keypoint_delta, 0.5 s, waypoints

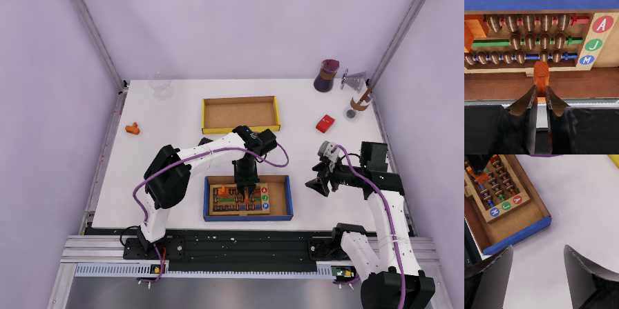R 235 795 368, -77 47 42, 48 1 88, 58. L 30 880 345, 3 99 -10, 100 -3 3, 9. Camera 966, -2 87 49, 100 2 0

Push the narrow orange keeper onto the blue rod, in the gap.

R500500500498500496502500504 L495499494478501490497498491
